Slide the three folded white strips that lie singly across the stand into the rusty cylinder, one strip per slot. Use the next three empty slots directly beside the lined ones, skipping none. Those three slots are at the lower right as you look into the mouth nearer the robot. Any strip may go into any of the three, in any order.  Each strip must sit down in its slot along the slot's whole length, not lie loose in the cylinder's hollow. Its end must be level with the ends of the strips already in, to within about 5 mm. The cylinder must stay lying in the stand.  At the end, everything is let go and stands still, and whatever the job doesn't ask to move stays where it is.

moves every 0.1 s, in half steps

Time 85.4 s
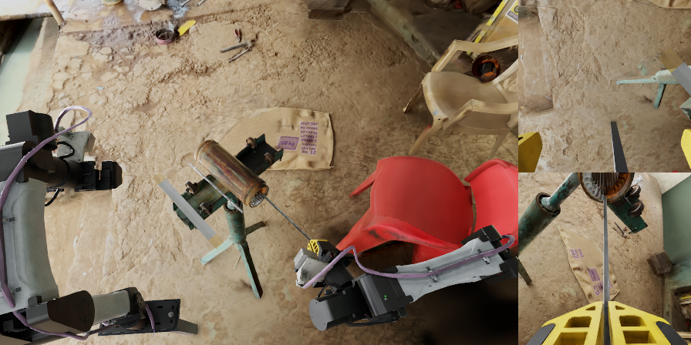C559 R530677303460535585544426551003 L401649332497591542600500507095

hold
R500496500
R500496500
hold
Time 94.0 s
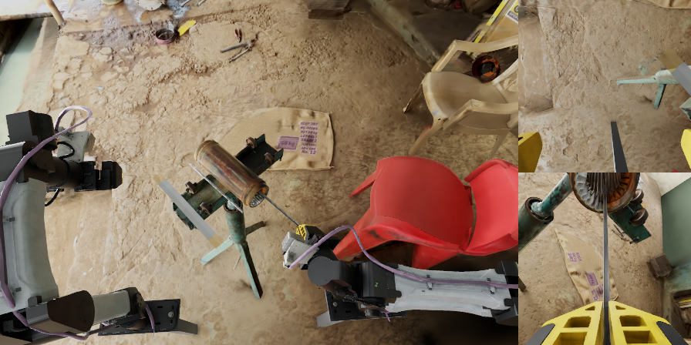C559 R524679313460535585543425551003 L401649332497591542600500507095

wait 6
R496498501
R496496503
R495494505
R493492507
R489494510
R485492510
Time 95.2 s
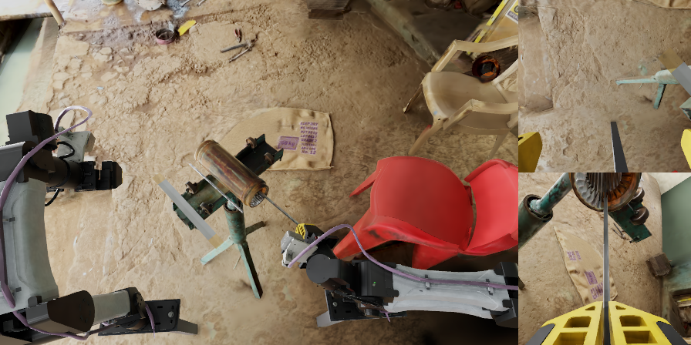C559 R524680314461535585542425551003 L401649332497591542600500507095

R483492510
R483490510501500504500
R481488511
R500500500500500500500
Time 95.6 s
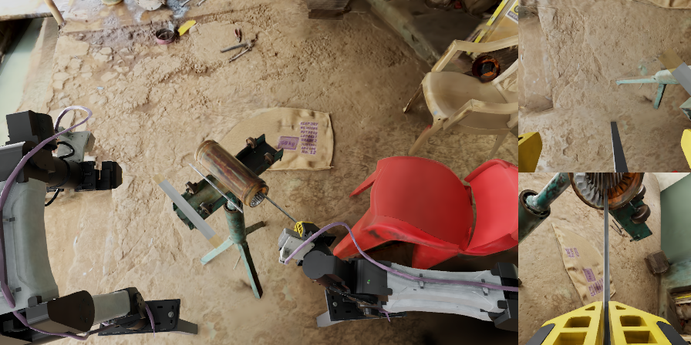C559 R523681316463536586541424550003 L401649332497591542600500507095

R500500500
hold
hold
hold
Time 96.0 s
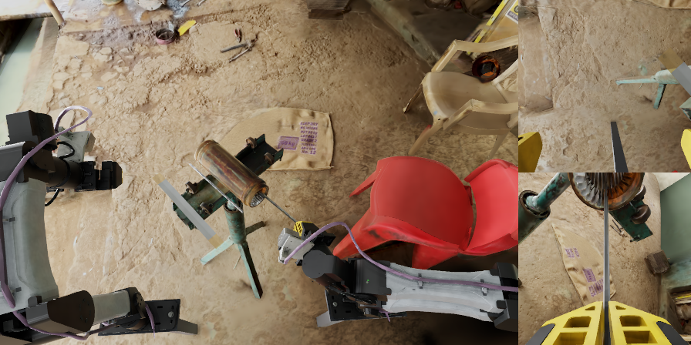C559 R523681316463536586542424550003 L401649332497591542600500507095

hold
R502500498499502496490
R504500497497504496497
R506498497497506494500
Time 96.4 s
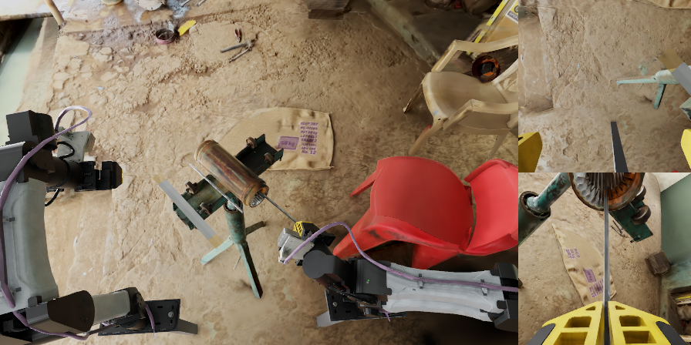C559 R523681316463536586542424550003 L401649332497591542600500507095

R503496495495506495500
R505496495497508494500
R508498497497508492498
R508498497497508492498
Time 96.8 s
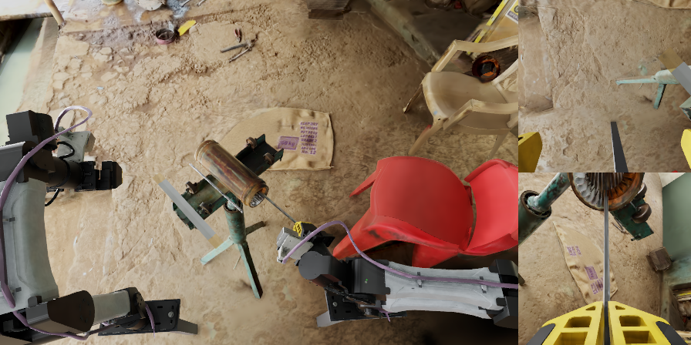C559 R522680316465538586542425551003 L401649332497591542600500507095

R510498497497508492498
R510500497499506492498
R510500499499506492498
R510500499499504494498
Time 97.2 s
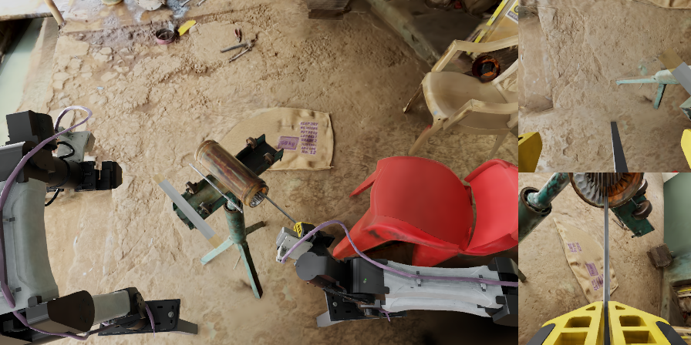C559 R523680315467539586543425551003 L401649332497591542600500507095

R508500499501504494498
R506498499501504494498
R506500501501504494498
R506500501
